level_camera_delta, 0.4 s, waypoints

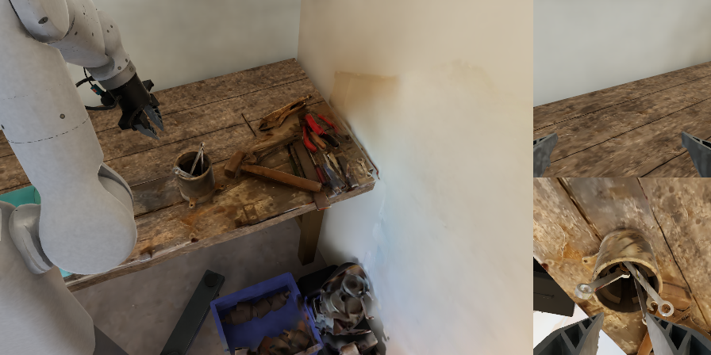R -252 630 624, 33 94 -5, 15 0 99, 27. L -991 624 267, 14 26 96, 99 1 -14, 83. Camera 846, 0 79 61, 100 0 0

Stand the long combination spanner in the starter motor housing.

done
